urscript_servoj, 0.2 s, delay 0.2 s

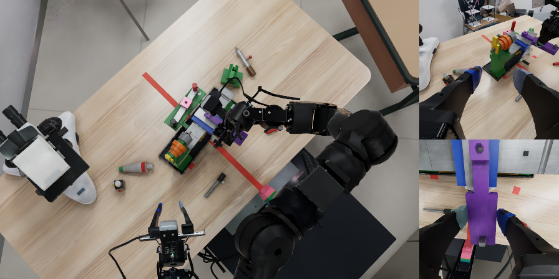R joints 28 12 -46 90 20 -37 -85, 274 -30 132, 18 4 -98, 18 -98 0, 40. L joints 46 -59 -11 93 -30 -30 -36, 215 238 218, 75 -61 -26, -63 -78 0, 44. Camera 67 239 1402, 17 -16 -97, -69 -72 0
servoj([0.4937, 0.2142, -0.8002, 1.5775, 0.3480, -0.6421, -1.4798]) # right
rq_move(153) # right
servoj([0.8107, -1.0329, -0.1940, 1.6245, -0.5213, -0.5214, -0.6366]) # left
rq_move(143) # left

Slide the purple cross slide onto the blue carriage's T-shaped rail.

servoj([0.4852, 0.1645, -0.7889, 1.5317, 0.3131, -0.6360, -1.4720]) # right
rq_move(180) # right
